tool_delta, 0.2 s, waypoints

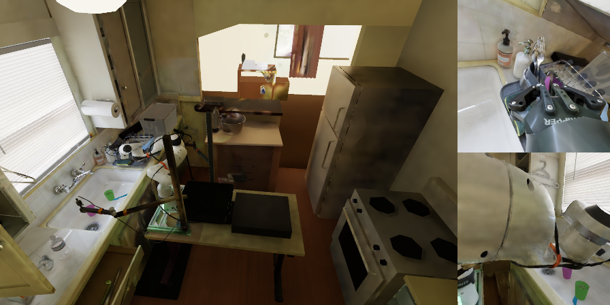R -1052 1245 1832, -56 48 67, 55 -39 74, 9. Camera 1427, 0 57 82, 100 0 0

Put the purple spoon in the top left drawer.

R502498504500500500492
